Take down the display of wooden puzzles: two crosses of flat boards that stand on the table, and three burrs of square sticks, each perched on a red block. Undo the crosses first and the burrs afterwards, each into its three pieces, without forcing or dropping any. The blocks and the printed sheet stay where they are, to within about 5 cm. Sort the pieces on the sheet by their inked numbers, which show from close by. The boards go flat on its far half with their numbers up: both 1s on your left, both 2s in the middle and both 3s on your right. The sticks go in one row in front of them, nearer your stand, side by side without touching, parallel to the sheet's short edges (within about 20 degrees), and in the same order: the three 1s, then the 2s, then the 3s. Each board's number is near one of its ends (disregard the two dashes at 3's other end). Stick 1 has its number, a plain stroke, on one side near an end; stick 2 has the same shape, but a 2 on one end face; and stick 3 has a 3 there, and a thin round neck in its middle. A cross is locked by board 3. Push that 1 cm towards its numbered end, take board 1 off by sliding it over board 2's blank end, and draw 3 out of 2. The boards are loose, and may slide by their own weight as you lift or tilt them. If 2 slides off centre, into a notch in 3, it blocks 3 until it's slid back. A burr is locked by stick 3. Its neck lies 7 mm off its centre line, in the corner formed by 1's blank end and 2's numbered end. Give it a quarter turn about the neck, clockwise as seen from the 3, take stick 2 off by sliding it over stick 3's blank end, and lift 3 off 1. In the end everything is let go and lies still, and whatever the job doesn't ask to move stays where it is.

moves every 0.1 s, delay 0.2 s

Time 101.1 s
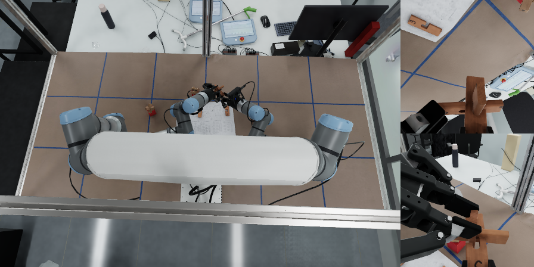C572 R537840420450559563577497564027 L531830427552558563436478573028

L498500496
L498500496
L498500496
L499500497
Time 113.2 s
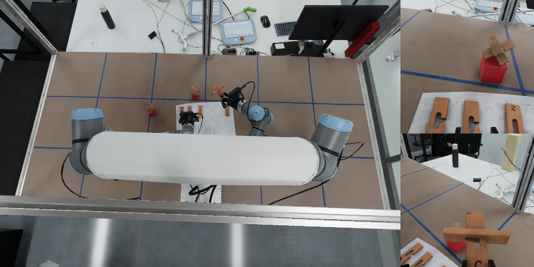C572 R538840420449559563576497565027 L484893410500566575599491507038

R534472419495471504490
R531472426496473504490
R523478445497481503490
R514485466498488502490
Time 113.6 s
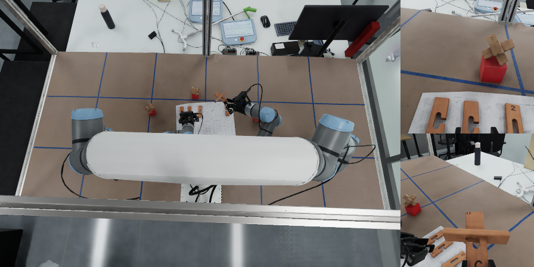C572 R542837408439560552566501575027 L484893410501566575599491507038

R508491482499494501490
R504495491500497500490
R502497496
R501498498
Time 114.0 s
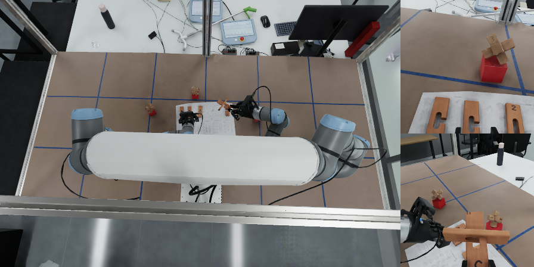C572 R547833395431560540553505585027 L484893410500566575599491507038

hold
hold
hold
hold
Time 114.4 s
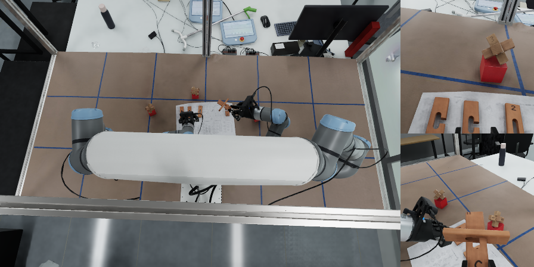C572 R547832394430560540552504585027 L484893410500566575599491507038

L502500500499500498500
L506498500498500494500
L514495501496500488500
L523490502494500481500
L532484503492501473500
L541475502490503467500
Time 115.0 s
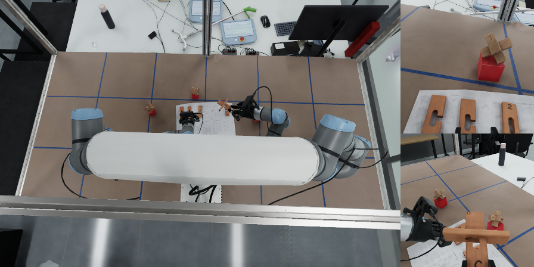C572 R547832394430560540552504585027 L486893410503567574599487507038

L550464500488505461500
L556451497487508456500
L559437493487511453500
L559423487488515451500
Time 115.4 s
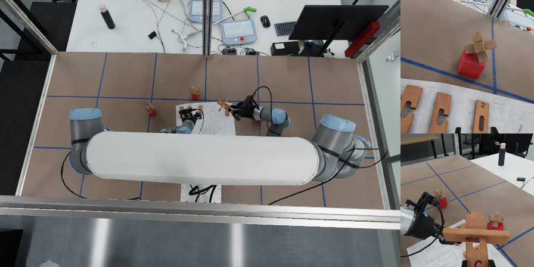C572 R547832394430560540552504585027 L495888410522570568593463508038

L555411481489518450500
L548401475490521451500
L538396469492524454500
L527394464494525457500
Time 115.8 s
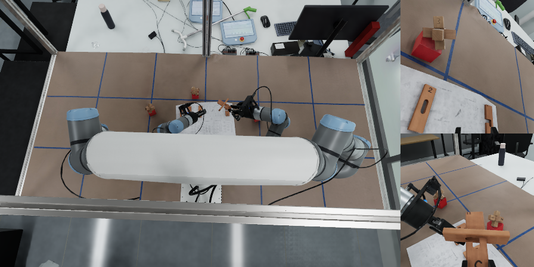C572 R547832394430560540552504585027 L510871407556562555572431505038

L516398460496526461500
L507406459498525466500
L499418461500522472500
L495433466501519478500
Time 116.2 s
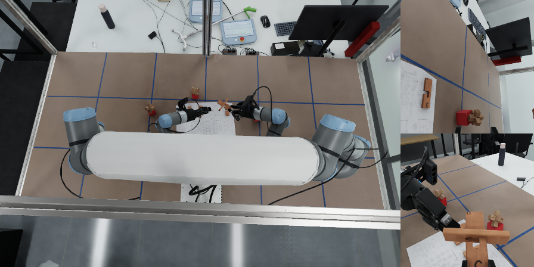C572 R547832394430560540552504585027 L517850400581543540546411501038

L493451475501514484500
L494469483501509490500
L495482491501505494500
L497490495501503497500
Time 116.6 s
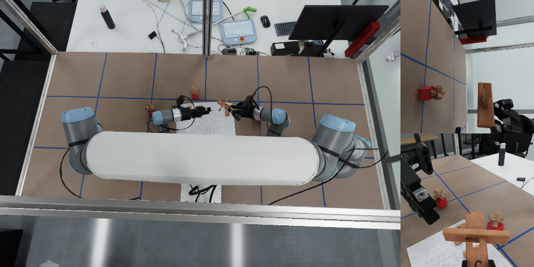C572 R547832394430560540552504585027 L517830390595522522523403496038

L498495498
L498497500
L498498500
L499499501
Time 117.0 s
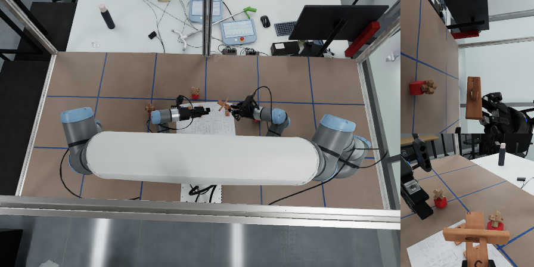C572 R547832394430560540552504585027 L517827388597518519519402494038

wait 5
L506502501
L512503502
L517504504501501500500
L521504504
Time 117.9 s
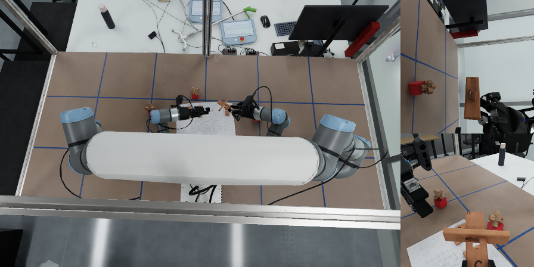C572 R547832394430560540552504585027 L516826389597518519519402494038

L518504503501502500500
L518503503501502501500
L518503503501502501500
L517503504502502501500
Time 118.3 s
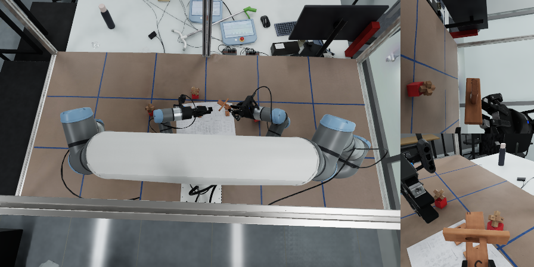C572 R547832394430560540552504585027 L520827390597518519519402493038

L517503505
L516502505
L515502504501502500500
L512501503
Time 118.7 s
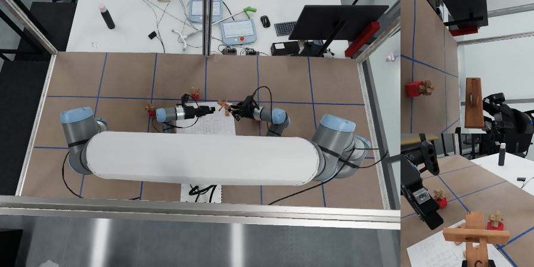C572 R547832394430560540552504585027 L524828390597518517520402491038

L511501503
L510501502
L510501502
L509501502
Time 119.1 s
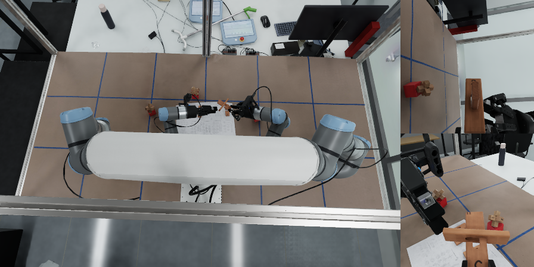C572 R547832394430560540552504585027 L527829391597518516520402491038

L509501502
L508501501
L508501501
L507501500
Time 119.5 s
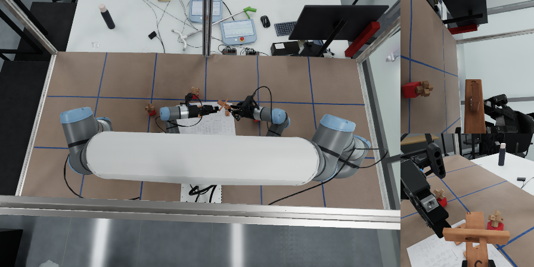C572 R547832394430560540552504585027 L529829392597518516520402490038

L507501500
L506501500
L506501500
L506501500
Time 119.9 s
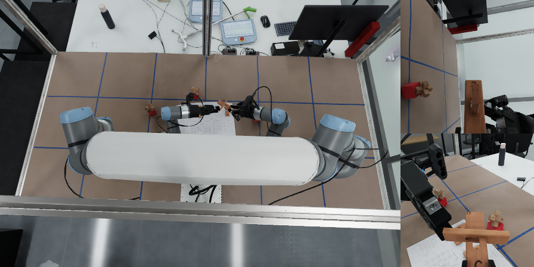C572 R547832394430560540552504585027 L531829392597518516520402490038

L505501500
L505501500
L505501499
L505500499
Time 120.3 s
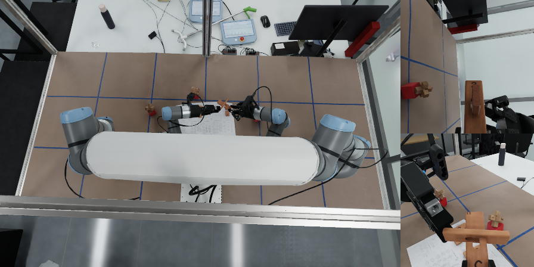C572 R547832394430560540552504585027 L532829392597518516520402490038

L505500499
L505500500
L504501500
L504501500
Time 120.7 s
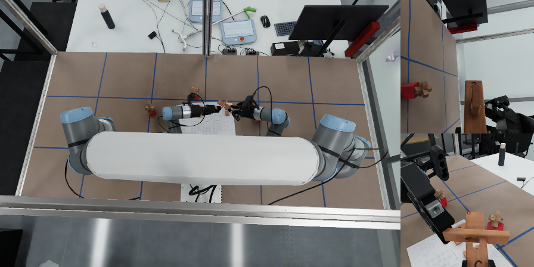C572 R547832394430560540552504585027 L533829392597518516520402490038

L503501499
L503500499
L502500499500500500462
L501500499500499500462
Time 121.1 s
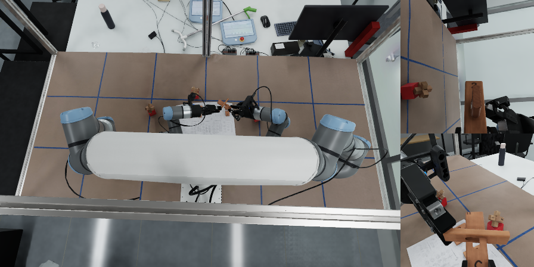C572 R547832394430560540552504585027 L533830392597518516520402490038

L501500499500500500462
L500500499
L500499499500500500472
L499499499500500500472
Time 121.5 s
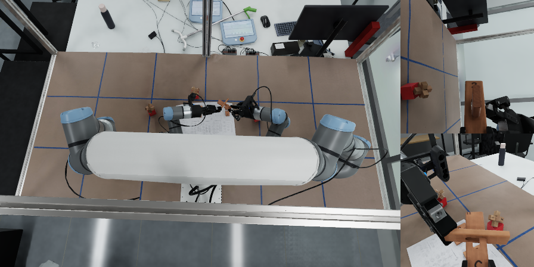C572 R547832394430560540552504585027 L534830392597518516520402490028

L499499499500500500472
hold
hold
hold
hold
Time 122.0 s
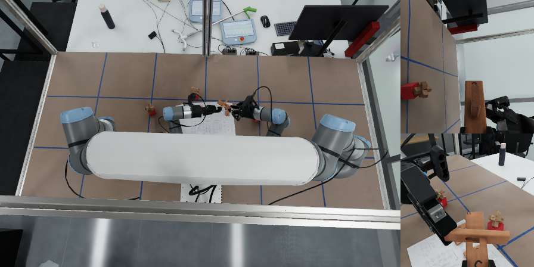C572 R547832394430560540552504585027 L534829392597518516520402490028

hold
R502501500 L498500501
R504501499 L496500502
R507502497 L493499504
R510503496 L490499505
R512503496 L489498507
R512503495 L489498507
R511502495 L489498507
R510502495 L489498506
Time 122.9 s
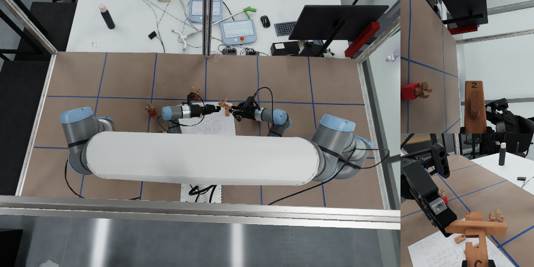C572 R549832393430560540552504585027 L532829393597518516520402490028

R509502496 L490498506
R509502496 L491498506
R508502497 L491498506
R507502497 L492498505
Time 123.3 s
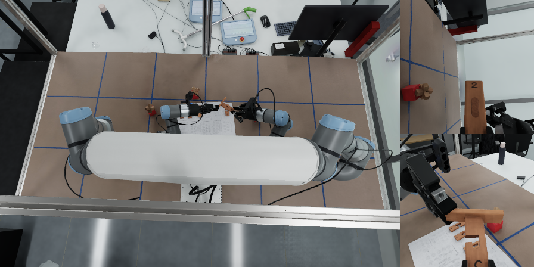C572 R551833391430560540552504585027 L530829394597518516520402490028

R507501497 L493498505
R506501497 L493498505
R505500497 L494499505
R504500497 L494499504
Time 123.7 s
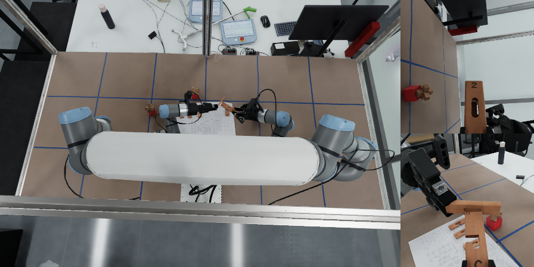C572 R553834391430560540552504585027 L528828395597518516520402490028

R504500498 L495499504
R504501498 L495499504
R504501498 L495499504
R504501498 L495499504
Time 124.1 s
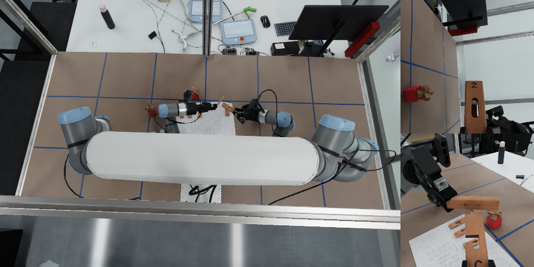C572 R554834390430560540552504585027 L527828396597518516520402490028

R504501498 L495499504
R504500498 L495499504
R504500498 L495499504
R503500498 L495499504
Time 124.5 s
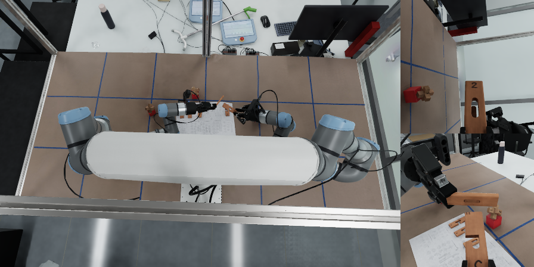C572 R555834390430560540552504585027 L526828396597518516520402490028

R503500498 L495499504
R502500498 L496499503
R502500498 L497499503
L498499502
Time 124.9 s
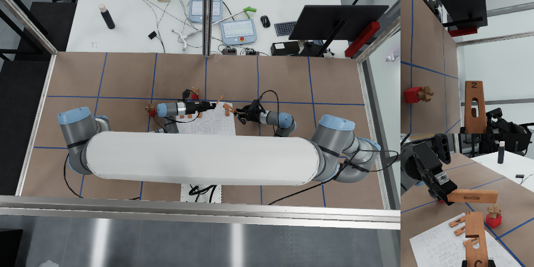C572 R556834389430560540552504585027 L525828397597518516520402490028

L499500502
L499500502
L499500502
hold
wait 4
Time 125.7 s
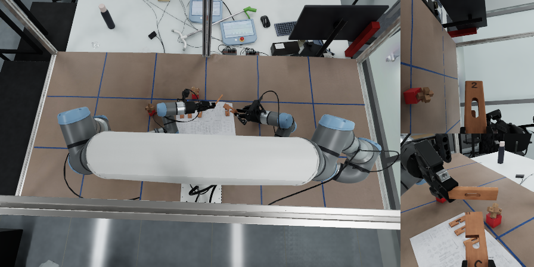C572 R556834389430560540552504585027 L525827398597518516520402490028

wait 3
L488490497498495506490
L476480495495490512490
L465470493493485517490
L457464491491482520490
L459466491491483519490
L463470492492485517490
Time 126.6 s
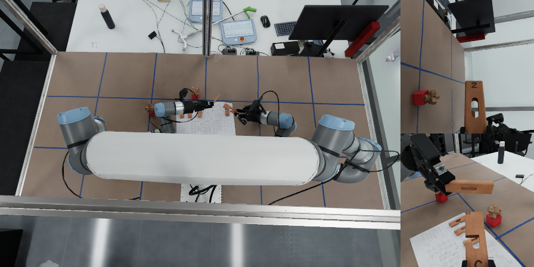C572 R556834389430560540552504585027 L520824397594526522528404495028

L474478494495490512490
L483486495497494508490
L491492497498497504490
L495495498
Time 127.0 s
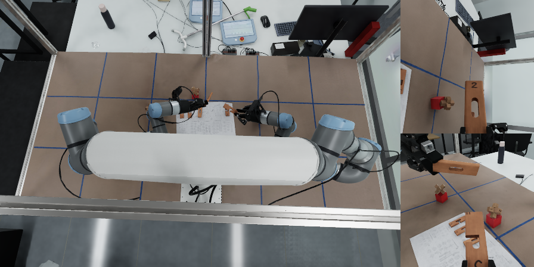C572 R556834389430560540552504585027 L512817396586540531541409504028

L498497499
L499498499
hold
hold
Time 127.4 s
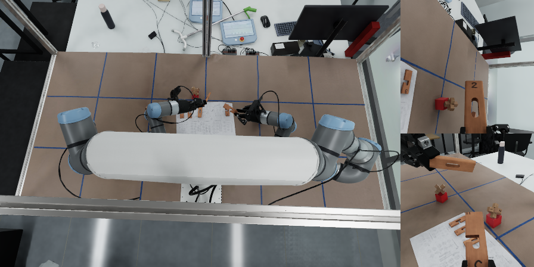C572 R556834389430560540552504585027 L510816396584544532544411507028

hold
L502506503500499501490
L508523512499496505490
L515549524497491511490
L524580537495486518490
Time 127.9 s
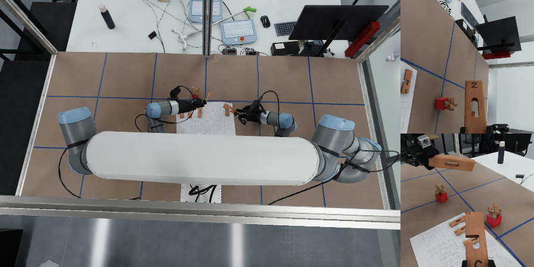C572 R556834389430560540552504585027 L510816396584544532544411507028

L529609546494481526490
L524593538495484522490
L524608539496481528490
L521618537497480534490
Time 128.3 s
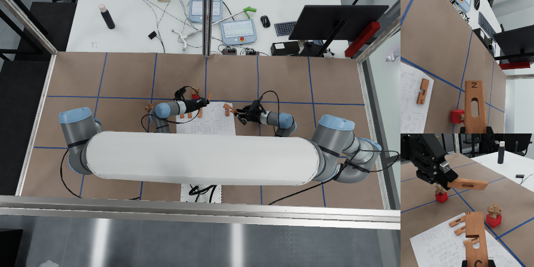C572 R556834389430560540552504585027 L515832403573555539555417515028

L516596528498484528490
L513605526499482534490
L509606520501482539490
L506607514503482545490
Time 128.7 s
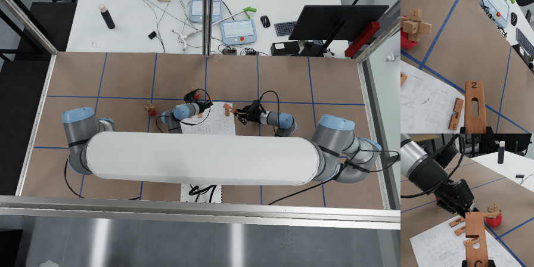C572 R556834389430560540552504585027 L520857412551572548570433526028

L502600507505484549490
L499583499506487550490
L498563492507491548490
L498544488507494544490
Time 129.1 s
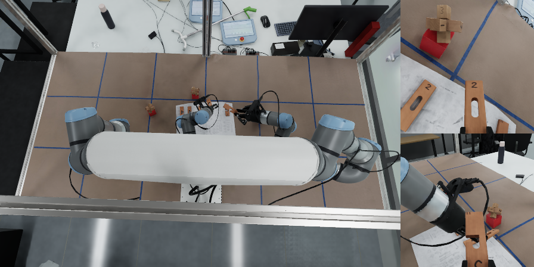C572 R556834389430560540552504585027 L522883417516582555584459536028

L499527487506497536490
L500516489505499527490
L501508492503500518490
L502504494502500510490
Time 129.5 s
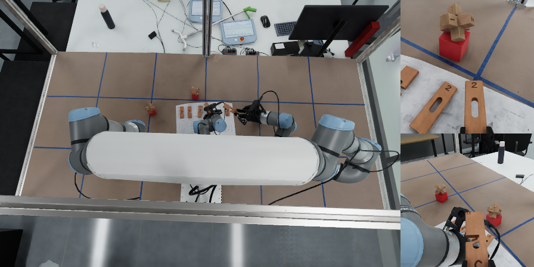C572 R556834389430560540552504585027 L521896415483578561591489540027

L502502496501500505490
L502501498
L502501498
L502501499
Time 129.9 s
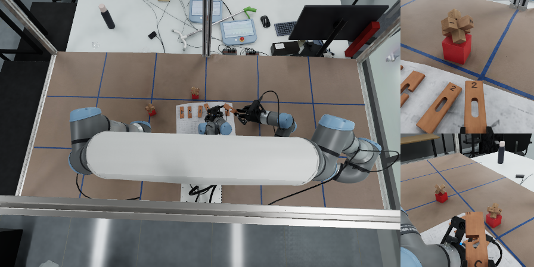C572 R556834389430560540552504585027 L520897414474574562592498540027

L502501499
hold
hold
hold
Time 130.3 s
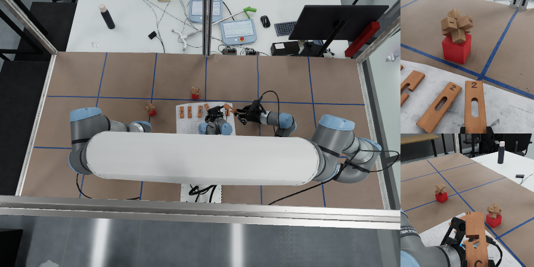C572 R556834389430560540552504585027 L521897413473573563592499540027

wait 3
L498505503500503501490
L497510505499507502490
L495515508499510504490
L493520510499512505490
L493517509499510504490
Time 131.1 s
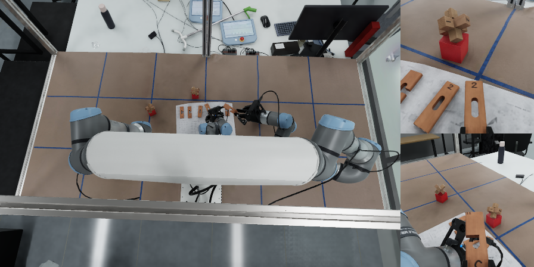C572 R556834389430560540552504585027 L522897413474573563592499539027

L494516508500507503490
L495515505500504502490
L496512504
L496509502
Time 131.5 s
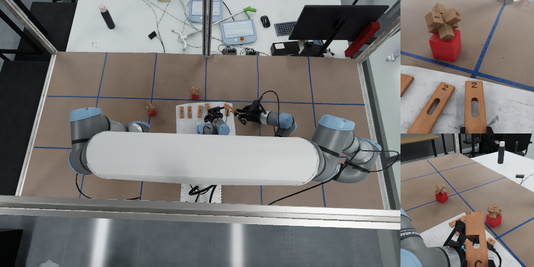C572 R556834389430560540552504585027 L521902415478573565595502530027

L497506502
L497504501
L498502501500500501514
L498501501500500501511
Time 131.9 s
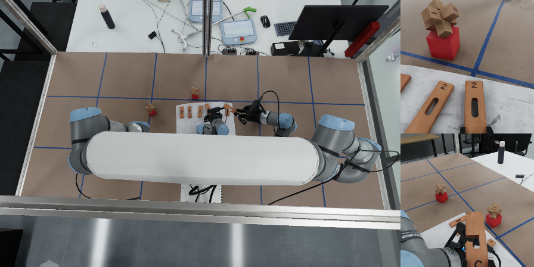C572 R556834389430560540552504585027 L520904416478573565596503529027

L498500501500500500511
L499499501500500500511
L499495501500500500506
L499491501
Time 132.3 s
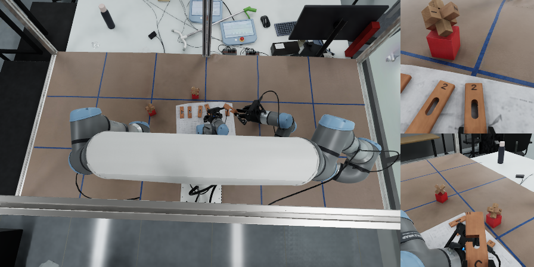C572 R556834389430560540552504585027 L520905416478573565596503529032

L499484500
L500477500
L500471499
L500465500
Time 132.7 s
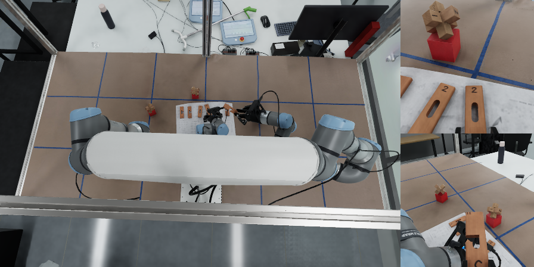C572 R556834389430560540552504585027 L520903416478573565596503529038

L488452501500498496492
L477439503500495493492
L466429504501493490492
L459422505501491488490
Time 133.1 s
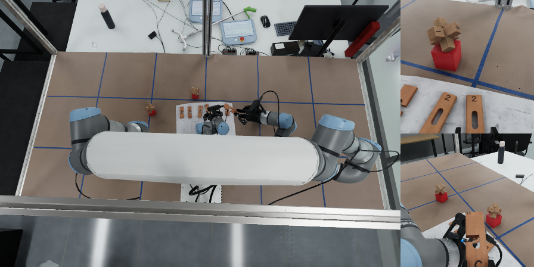C572 R556834389430560540552504585027 L519894416478573565596503529038

L466439503501493490500
L464437503501493490500
L463435503501492489500
L459428504501491488500
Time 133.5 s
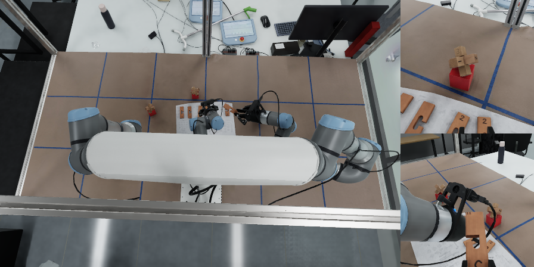C572 R556834389430560540552504585027 L511878418481574564594494535029

L456422505501491487500
L465439504500493490500
L473454502500495493500
L482469501500496495500
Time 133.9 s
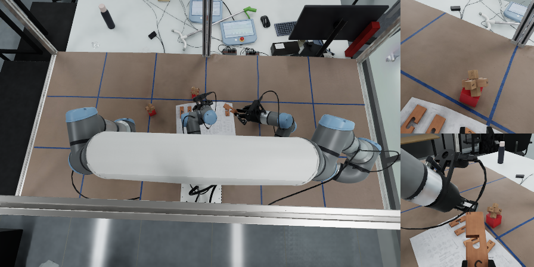C572 R556834389430560540552504585027 L502862419483576563590486541028

L489481500500498497500
L494489500
L497494500
L499497500
